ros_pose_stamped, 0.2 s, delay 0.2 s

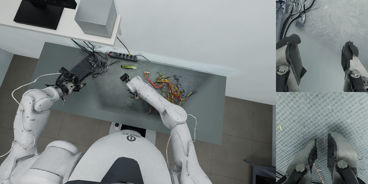R 419 81 12, 11 15 -98, 79 -61 0, 13. L 336 419 235, 62 -26 -74, -39 -92 0, 50. Camera 253 0 900, 14 3 -99, 20 -98 0
right_pose: {position: {x: 0.4185, y: 0.0813, z: 0.0124}, orientation: {x: -0.894, y: -0.438, z: -0.084, w: 0.042}}
right_gripper: {position: 0.0125}
left_pose: {position: {x: 0.3359, y: 0.4188, z: 0.2346}, orientation: {x: 0.915, y: -0.183, z: 0.352, w: 0.071}}
left_gripper: {position: 0.0497}

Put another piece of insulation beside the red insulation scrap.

right_pose: {position: {x: 0.4192, y: 0.0808, z: 0.0115}, orientation: {x: -0.895, y: -0.437, z: -0.083, w: 0.041}}
right_gripper: {position: 0.0081}
left_pose: {position: {x: 0.3360, y: 0.4186, z: 0.2347}, orientation: {x: 0.915, y: -0.183, z: 0.352, w: 0.071}}
left_gripper: {position: 0.0495}
